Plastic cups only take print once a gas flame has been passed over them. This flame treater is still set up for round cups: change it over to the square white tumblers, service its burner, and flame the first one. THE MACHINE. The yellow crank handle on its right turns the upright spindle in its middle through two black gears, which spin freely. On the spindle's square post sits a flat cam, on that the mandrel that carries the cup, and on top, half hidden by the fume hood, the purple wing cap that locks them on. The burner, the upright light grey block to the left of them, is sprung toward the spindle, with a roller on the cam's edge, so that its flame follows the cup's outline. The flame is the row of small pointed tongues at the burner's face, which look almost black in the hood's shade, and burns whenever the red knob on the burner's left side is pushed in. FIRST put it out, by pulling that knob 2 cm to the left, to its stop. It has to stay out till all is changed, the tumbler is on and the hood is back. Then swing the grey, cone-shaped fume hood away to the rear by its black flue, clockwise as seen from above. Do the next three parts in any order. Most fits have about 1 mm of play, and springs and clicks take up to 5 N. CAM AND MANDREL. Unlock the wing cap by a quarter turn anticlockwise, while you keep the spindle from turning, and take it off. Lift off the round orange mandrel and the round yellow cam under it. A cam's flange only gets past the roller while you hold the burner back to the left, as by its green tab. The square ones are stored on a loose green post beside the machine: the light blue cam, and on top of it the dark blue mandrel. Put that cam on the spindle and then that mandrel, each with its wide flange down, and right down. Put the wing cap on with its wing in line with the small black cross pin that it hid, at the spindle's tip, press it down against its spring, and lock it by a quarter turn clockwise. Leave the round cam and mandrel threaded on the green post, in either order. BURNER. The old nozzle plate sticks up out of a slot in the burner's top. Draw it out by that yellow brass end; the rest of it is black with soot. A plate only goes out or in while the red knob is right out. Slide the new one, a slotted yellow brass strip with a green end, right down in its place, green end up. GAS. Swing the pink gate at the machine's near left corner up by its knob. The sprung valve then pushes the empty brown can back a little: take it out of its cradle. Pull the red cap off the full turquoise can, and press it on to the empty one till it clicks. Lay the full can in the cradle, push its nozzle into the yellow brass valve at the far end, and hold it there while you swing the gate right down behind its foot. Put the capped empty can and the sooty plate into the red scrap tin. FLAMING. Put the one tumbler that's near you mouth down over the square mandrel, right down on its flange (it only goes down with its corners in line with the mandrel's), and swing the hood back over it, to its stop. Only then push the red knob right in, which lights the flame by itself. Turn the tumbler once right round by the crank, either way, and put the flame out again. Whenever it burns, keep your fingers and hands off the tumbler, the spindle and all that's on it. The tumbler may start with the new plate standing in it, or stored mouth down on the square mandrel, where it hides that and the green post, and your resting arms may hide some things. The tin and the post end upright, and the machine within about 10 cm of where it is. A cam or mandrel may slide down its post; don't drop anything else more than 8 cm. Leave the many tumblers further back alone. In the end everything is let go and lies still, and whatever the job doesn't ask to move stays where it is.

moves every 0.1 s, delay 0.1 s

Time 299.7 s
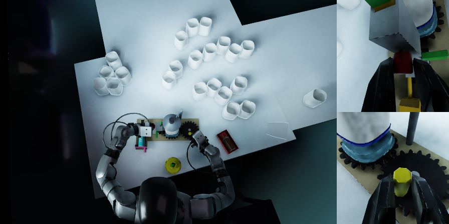C571 R529777313442547567575499566017e563742237 L482765319570564532500545411022e433733260

L509500500
L506500501
L504500501
L502500501
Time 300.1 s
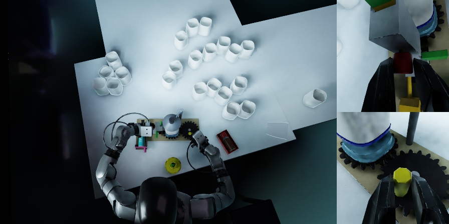C571 R529777313442547567575499566017e563742237 L482765319569565532500544410022e433733260

L502500501
L503500501500500499522
L503500501500499499522
L503501500500500499517
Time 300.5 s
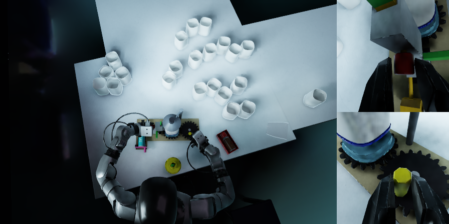C571 R529777313442547567575499566017e563742237 L483765319569564533501545411032e434733260

L501501498
L501501497
L501501498
L501501498
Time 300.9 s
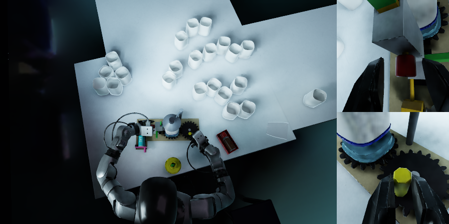C571 R529777313442547567575499566017e563742237 L483765320570563533502545411042e434733260

hold
hold
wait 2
R492500501 L495496498
R484500502 L489492496
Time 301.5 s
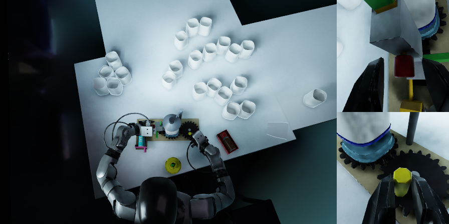C571 R528777313442547567575499566017e563743238 L483765319570564533501545411042e433733259

R481500508 L486488495500500501500
R481500512 L486486495
R485500517 L491491496
R489500520 L496495499
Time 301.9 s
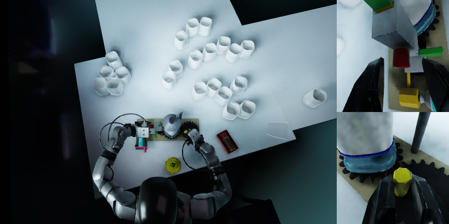C571 R523777316443547567576498565017e560744241 L478762317569565533500545411042e430732258

R496500521 L499497500
R500500520 L499498501
R506500518 L499498501
R510500516 L498499502
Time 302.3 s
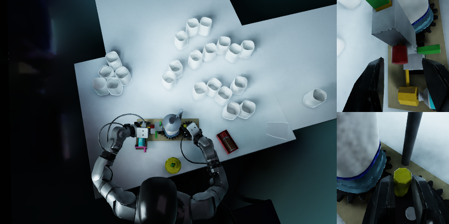C571 R524777325444548568576498565017e557743248 L478761317569565532500545411042e430731257

R513500511500498502490 L499499501
R515500507500498502490
R516500502
R521500498
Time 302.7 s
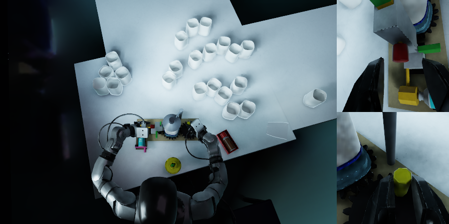C571 R528777327441547566574498567017e557741252 L478761317569564533500545411042e430731257

R521499492
R521500486
R515500480
R509499477
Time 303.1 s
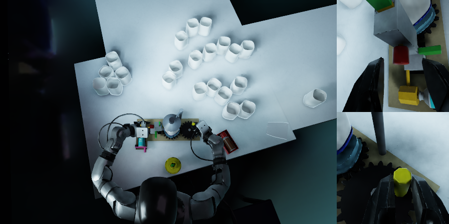C571 R535777324442547567575498566017e560740248 L478761317569564533500545411042e430731257

R501500476
R495500476
R488500478
R483500480
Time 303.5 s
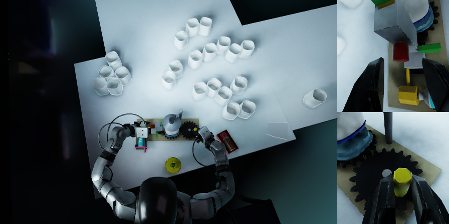C571 R536777317443546568576497565017e563741242 L478761317569564533500545411042e430731257

R478500485
R474500488499498502490e493509491
R471500495499497502490e490510498
R472500502
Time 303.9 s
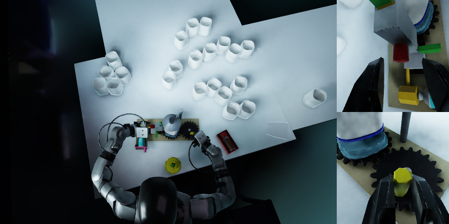C571 R530777313443547567575497566017e564742237 L478761317569564533500545411042e430731257

R487500503
R493500500
R496500498
R496500498
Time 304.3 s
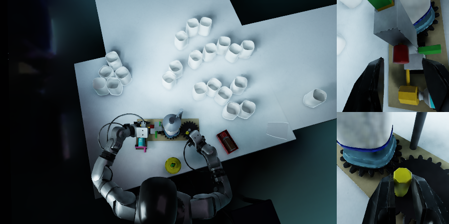C571 R525777314443547567575498566017e561744238 L478761317569564533500545411042e430731257

R497500498
R497500498
R497500498
R497500498
R497500499
R497500499
R498500499
R498500499
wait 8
L503504502
L507507504
L508510506
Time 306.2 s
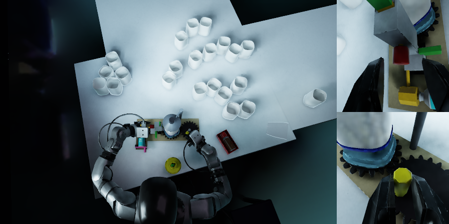C571 R525777314443547567576498566017e561744238 L479762317569564533501545411042e430732258

L508510505
L506509505
L505507503
L503504502500501500460
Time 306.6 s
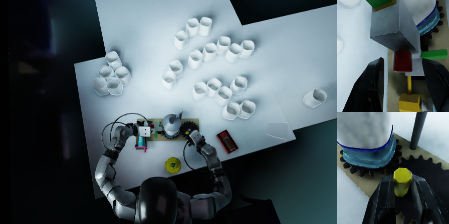C571 R525777314443547567576498566017e561744238 L481764319569564533501544410042e433733259

L502502501500501500460
L502500500500501500473
L502500500500501501480
L502500500500501501480
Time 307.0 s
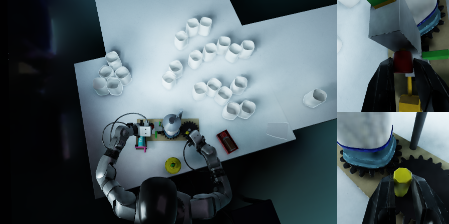C571 R525777314443547567576498566017e561744238 L481765319570564533501544410022e433733259

L502500500500501501480
L499500500
L496500501
L493500501
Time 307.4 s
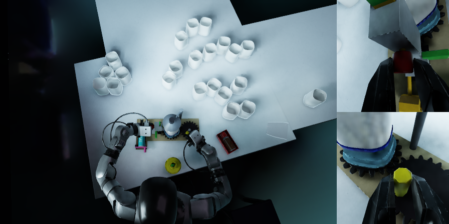C571 R525777314443547567575498566017e561744238 L481765319569564532500544410022e433733260

L492500501
L491500501
L491500501
L491500501
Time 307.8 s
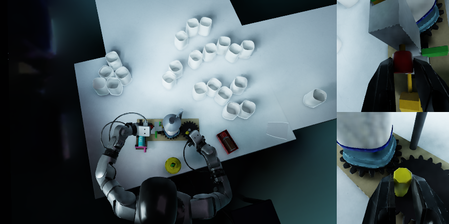C571 R525777314443547567575498566017e561744238 L480765319570564531500544410022e433733260

L491500501
L491500501
L491500501
L490500501
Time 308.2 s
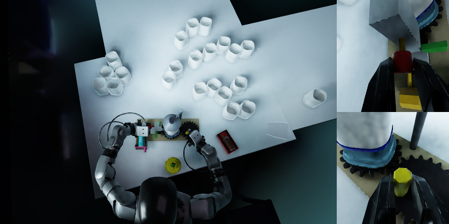C571 R525777314443547567575498566017e561744238 L478765319570564531499544410022e432732259

L490500501
L490500501
L492500501
L496500500
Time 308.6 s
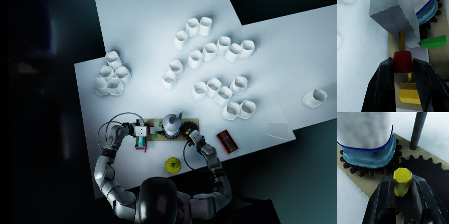C571 R525777314443547567575498566017e561744238 L476765319570564531499544410022e432732259

L499500500
L499500501501499500522
L498500501501499500522
L498500500500499500518
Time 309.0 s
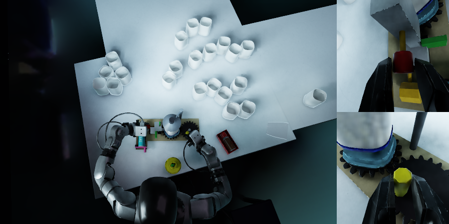C571 R525777314443547567576498566017e561744238 L476765319570564532500545410032e432732259

hold
hold
hold
hold
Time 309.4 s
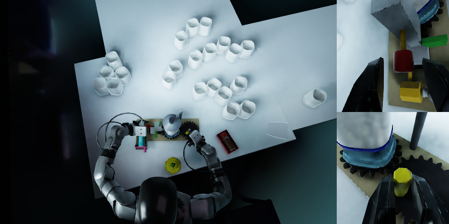C571 R525777314443547567576498566017e561744238 L476765319569564532500545411043e431732258

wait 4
R504500499 L493494497
R508500499 L486488494
R512500498 L482484492
R515500498 L482482492
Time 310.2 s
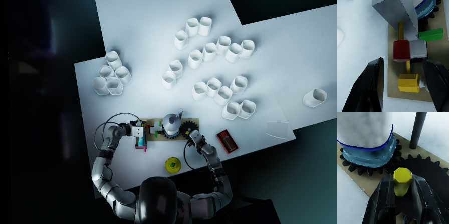C571 R526777313442547567575498567017e561744238 L471762317569565532501544410043e429730256

R512500499500501501524 L481480492
R509500501499502501524 L480479491
R508501502499503500518 L488485494
R511503503498504499500 L496493497
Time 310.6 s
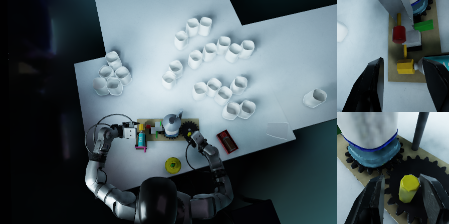C571 R526776312439545565573498569038e562744237 L464757315569565532501544410043e425727253

R515495499499504499500 L501497500
R518487494498504498500
R517479491499503499500
R515476490499503499500
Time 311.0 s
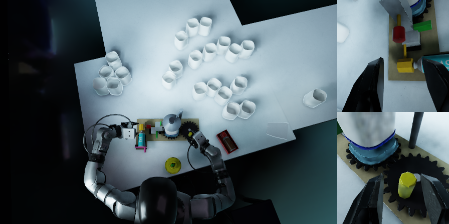C571 R529773311440546565573499568039e564742235 L464756314569565532501544410043e424727253

R523473492499503500500
R531470494499503499500
R535472497
R535474499
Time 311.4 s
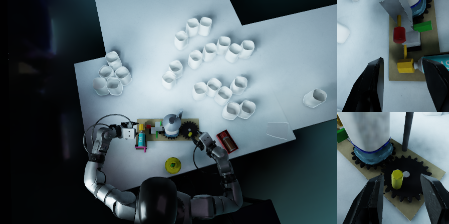C571 R537763308440546566573498568039e570736232 L464756314569564532500544410043e424727253

R526484501
R518494502499503500500
R511500502499503500500
R510501502499504499500
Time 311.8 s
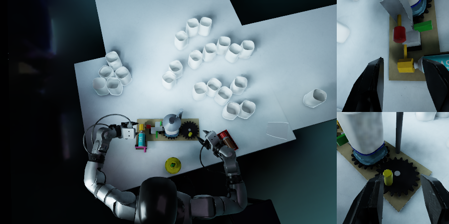C571 R541759307439546565573499568039e572733231 L464756314569564532501544410043e424727253

R509499502500504499500
R509499502500503499500
R507500501
R505501501
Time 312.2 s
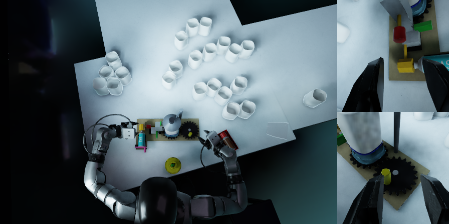C571 R542758308441546566574499567039e572733231 L464756314569564532501544410043e424727253

R503500501
hold
hold
hold
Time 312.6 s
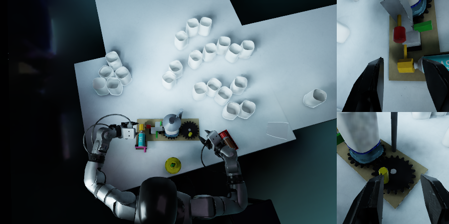C571 R543758308441546567575499567039e572733231 L464756314569564532501544410043e424727253

hold
hold
hold
hold
